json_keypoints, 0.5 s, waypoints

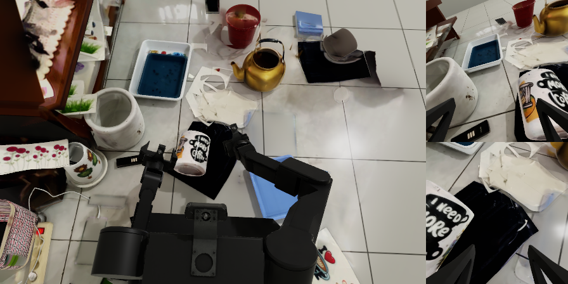R 538 -85 193, 64 29 -71, 41 -91 0, 64. L 444 210 300, 93 -4 -36, -15 -95 -29, 99. Camera -50 -24 1438, 42 2 -91, 4 -100 0
{"right": {"points": [461.3, -118.7, 278.8, 520.9, -46.4, 193.0, 555.0, -122.6, 193.1]}, "left": {"points": [331.9, 214.9, 342.9, 434.9, 153.6, 283.0, 453.1, 266.3, 317.5]}}

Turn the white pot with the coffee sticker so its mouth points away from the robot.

{"done": true}
